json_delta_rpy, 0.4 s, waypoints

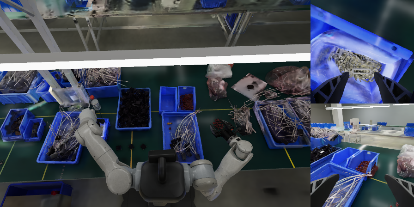R 359 -401 275, 88 37 -28, 39 -92 1, 82. L 439 485 67, 0 -1 -100, -94 -34 0, 46. Camera -157 36 1321, 56 -2 -83, -4 -100 -1

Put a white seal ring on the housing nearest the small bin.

{"left": {"position": {"x": 0.7, "y": 0.3, "z": -17.5}, "rotation": {"roll": 0.1, "pitch": -0.2, "yaw": -0.1}}}
